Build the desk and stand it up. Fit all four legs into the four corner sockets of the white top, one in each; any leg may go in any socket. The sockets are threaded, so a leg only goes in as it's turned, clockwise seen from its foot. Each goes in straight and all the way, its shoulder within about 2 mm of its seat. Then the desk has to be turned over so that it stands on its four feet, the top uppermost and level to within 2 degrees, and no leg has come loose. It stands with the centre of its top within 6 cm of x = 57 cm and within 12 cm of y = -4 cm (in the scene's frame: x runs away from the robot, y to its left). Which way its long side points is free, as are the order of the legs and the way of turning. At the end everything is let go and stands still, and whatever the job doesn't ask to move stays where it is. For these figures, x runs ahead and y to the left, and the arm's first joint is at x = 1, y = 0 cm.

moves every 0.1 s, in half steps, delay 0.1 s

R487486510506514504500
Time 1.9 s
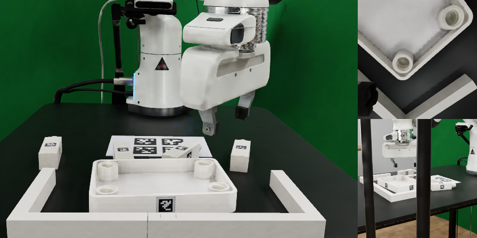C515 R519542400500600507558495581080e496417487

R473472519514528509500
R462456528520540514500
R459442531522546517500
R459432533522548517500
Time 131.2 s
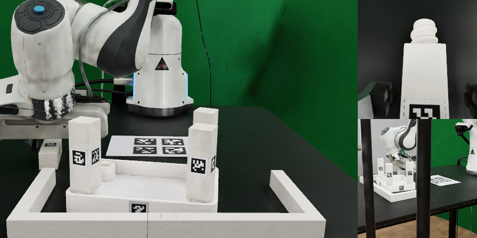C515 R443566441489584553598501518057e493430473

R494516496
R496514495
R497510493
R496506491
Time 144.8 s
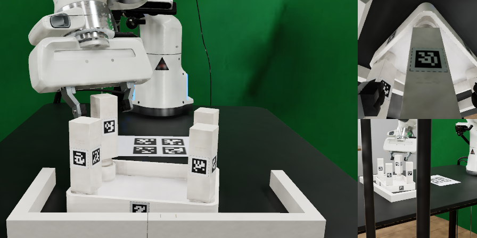C515 R472542412523593470578501563069e484409497

R498516505544500534500
R497516508545500534500
R497518508545500534500
R495518504535500523500
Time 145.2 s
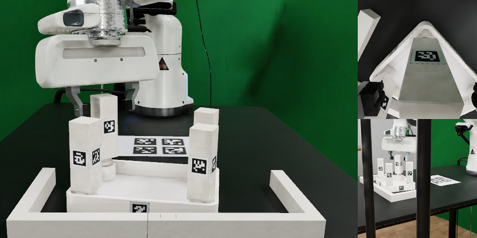C515 R473542413507599490578501563069e489409497

R490516495521500515500
R484518493513500510500
R480520493512500508500
R481520495511498506500
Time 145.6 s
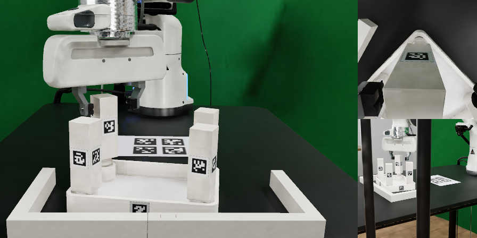C515 R474541413503600496578501562069e492410496

R484518493509498507500
R488516492507498506500
R491514495
R497508497
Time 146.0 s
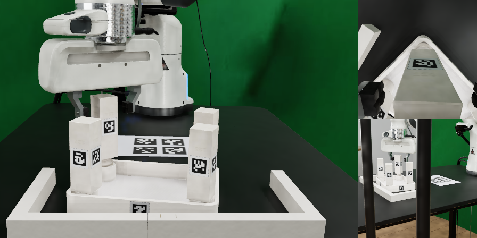C515 R472543413500600499578500563069e492411494

hold
R498496501
R499494503
R499494503
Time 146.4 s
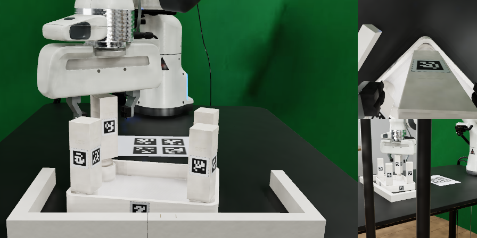C515 R472544412499600500578500563069e492412493

R500494504
R500494504
R501494504
R501494504
R503494503
R503494503
R504496505
R502498506
